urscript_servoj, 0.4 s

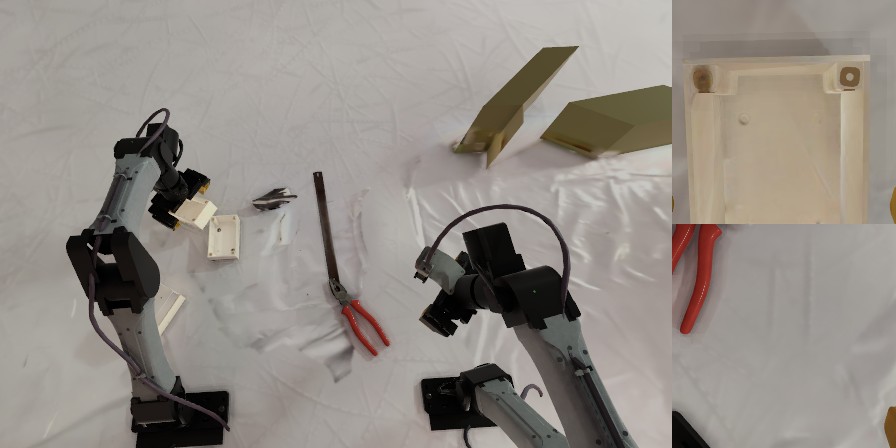R joints 11 61 62 -76 -12 -39, 186 -236 182, 20 26 -94, 79 -62 0, 93. L joints 1 137 123 -76 -1 -57, 467 325 56, 1 3 -100, 85 -52 -1, 93. Camera 42 -28 886, 39 -2 -92, -6 -100 0
servoj([0.1970, 1.0645, 1.0766, -1.3267, -0.2142, -0.6722]) # right
rq_move(3) # right
servoj([0.0213, 2.3887, 2.1432, -1.3211, -0.0161, -0.9985]) # left
rq_move(3) # left

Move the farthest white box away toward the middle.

rq_move(0) # right
servoj([0.0275, 2.4188, 2.1139, -1.2939, -0.0014, -1.0008]) # left
rq_move(0) # left
